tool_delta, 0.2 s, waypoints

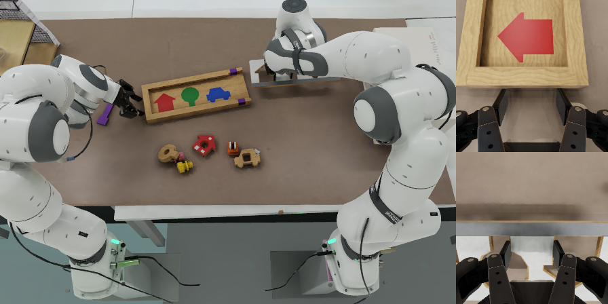R 194 1138 822, 4 100 1, -100 4 -7, 56. L -321 1176 719, 52 85 11, 21 0 -98, 60. Camera 1200, 0 91 42, 100 0 0

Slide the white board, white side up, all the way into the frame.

R505499507501500485460 L499498500500500501499
